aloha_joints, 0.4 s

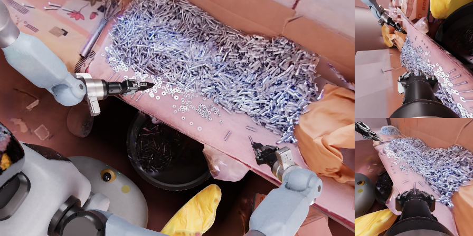R joints -143 -16 85 62 60 5 -57, 513 -486 72, 37 53 -76, 82 -57 1, 9. L joints 123 72 -54 -120 -32 26 -46, 493 -48 150, 66 -64 -39, -18 36 -91, 21. Camera 134 -373 1231, 26 16 -95, 51 -86 0
[2.141, 1.265, -0.935, -2.092, -0.555, 0.459, -0.795, 0.20, -2.493, -0.275, 1.476, 1.077, 1.052, 0.091, -1.003, 0.09]

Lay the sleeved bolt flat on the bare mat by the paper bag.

[2.141, 1.265, -0.934, -2.092, -0.556, 0.459, -0.795, 0.21, -2.572, -0.335, 1.463, 0.883, 1.109, 0.161, -1.070, 0.00]
